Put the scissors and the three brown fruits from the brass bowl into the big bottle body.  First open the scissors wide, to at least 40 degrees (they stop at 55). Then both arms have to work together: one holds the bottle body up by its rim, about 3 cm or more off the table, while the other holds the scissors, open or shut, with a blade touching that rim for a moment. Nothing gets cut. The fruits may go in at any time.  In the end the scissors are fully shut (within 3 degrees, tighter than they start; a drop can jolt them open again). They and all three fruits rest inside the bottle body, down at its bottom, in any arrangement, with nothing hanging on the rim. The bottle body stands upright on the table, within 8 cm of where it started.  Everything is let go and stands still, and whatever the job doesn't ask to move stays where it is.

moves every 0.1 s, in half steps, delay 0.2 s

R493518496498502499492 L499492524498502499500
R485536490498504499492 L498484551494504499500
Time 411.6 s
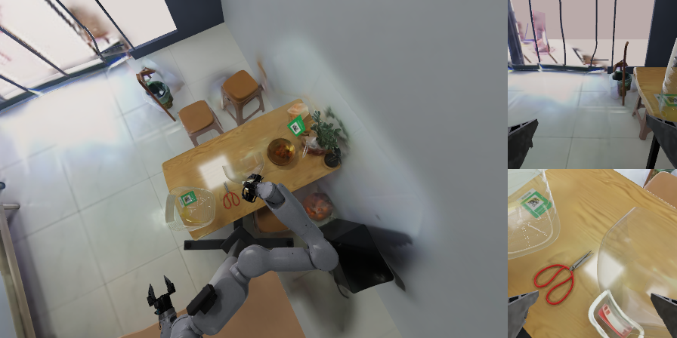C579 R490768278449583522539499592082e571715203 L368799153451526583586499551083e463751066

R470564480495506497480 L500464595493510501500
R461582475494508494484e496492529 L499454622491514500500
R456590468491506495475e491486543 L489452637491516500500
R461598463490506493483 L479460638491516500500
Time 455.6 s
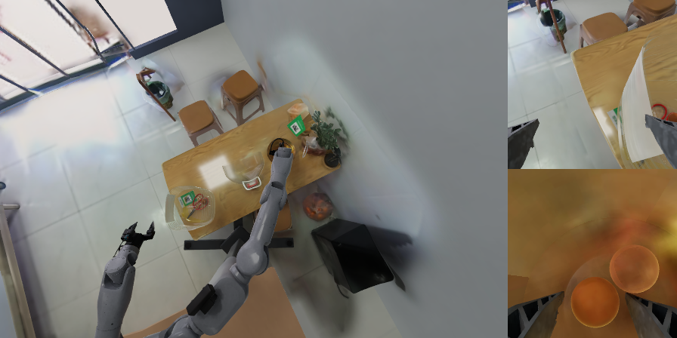C579 R545846342500595531599503489045e525741260 L361768232494573568600503506081e363716110

R498502499498500499469
R498502499500500500469
R498502499500500500469
hold
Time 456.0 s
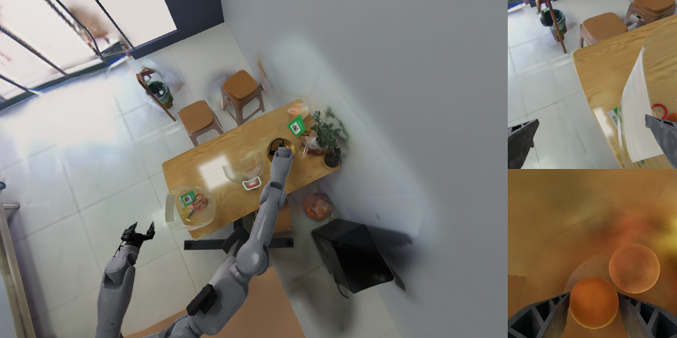C579 R545846342500595530599503490032e524743260 L361768232494573568600503506081e363716110

hold
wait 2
R498484495498486499490
R499466493500472500490
R500430496502454501490
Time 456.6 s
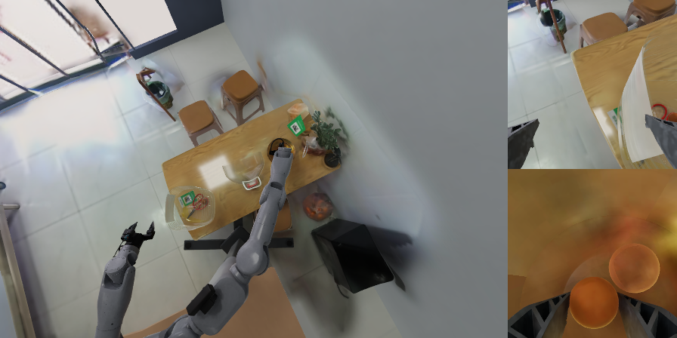C579 R545846342500596530600503492032e525741260 L361768232494573568600503506081e363716110

R499410493501442503490
R484396492497442501490
R477394488493444496490
R447388485488444493490
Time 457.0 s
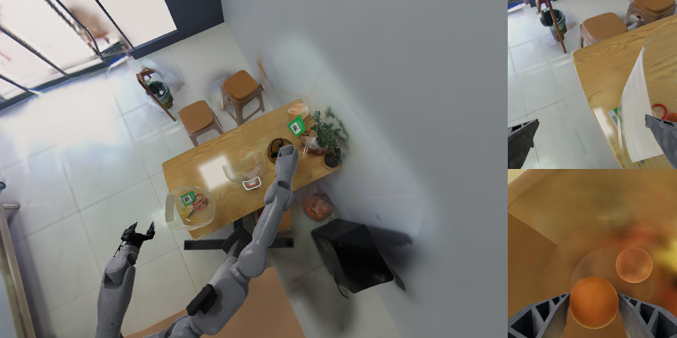C579 R546834338492596525596500528032e530729260 L361768232494573568600503506081e363716110

R435382482483442484490e517424484
R422374477479440480490e487412495
R410366482480440478490
R422372481480442474490
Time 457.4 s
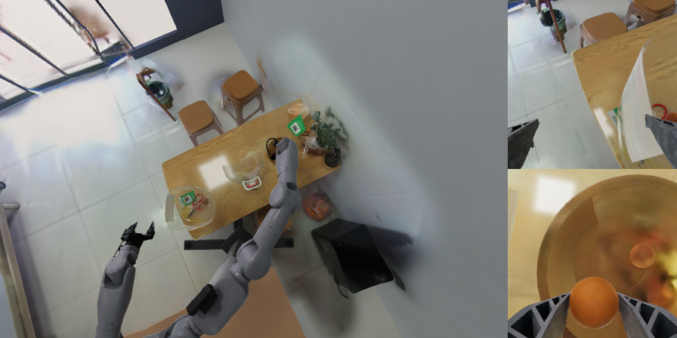C579 R539816332496600509578497563032e534715258 L361768232494573568600503506081e363716110

R432382475479444471490
R434394470479446471490
R430402465479446475490
R421420456483452482490
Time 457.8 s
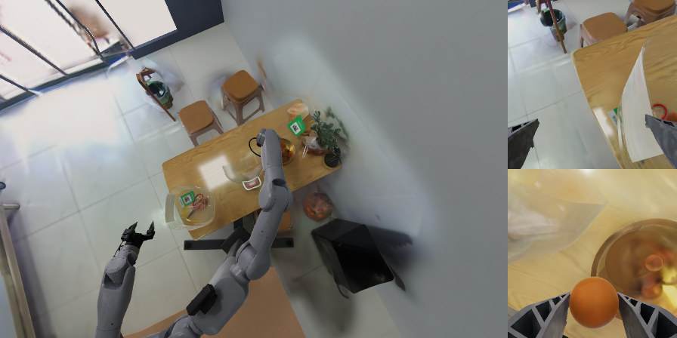C579 R524792326513599494546500589032e521698258 L361768232494573568600503506081e363716110

R415434451487456486490
R404454438489462494490
R396468431490466502490
R390480426492468507490e488460471
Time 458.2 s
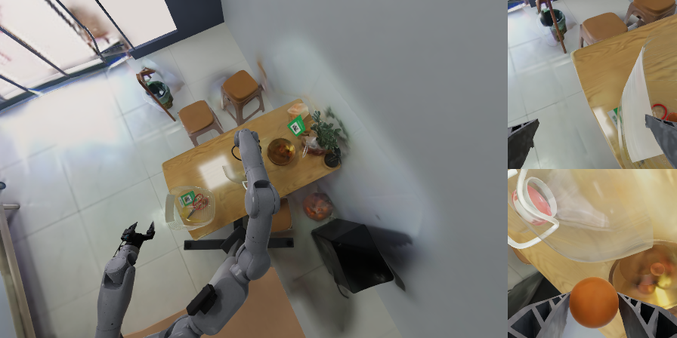C579 R508778316527596488516507598032e509685255 L361768232494573568600503506081e363716110

R386488424493470510490
R385492421493472510490
R388494421493472510490
R388494421493472510490
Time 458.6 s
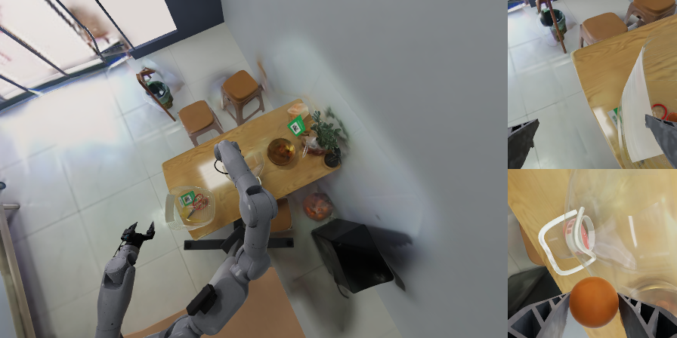C579 R486775301525596488494514599032e505677250 L361768232494573568600503506081e363716110

R388494421493472510490
R388494421494470508490
R389498419492470507490
R389498419491472509490e462506503
